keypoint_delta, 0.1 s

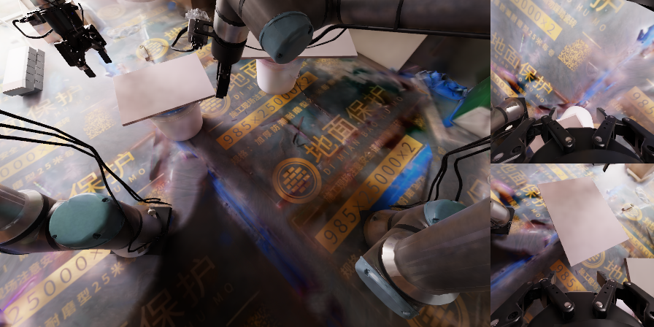R -84 419 461, -27 95 14, 2 -15 99, 88. L -473 427 543, 16 96 -23, 11 21 97, 87. Camera 651, -2 90 43, 100 2 0

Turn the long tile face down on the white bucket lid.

R527511508470494529441461510 L488517512524501466547461468
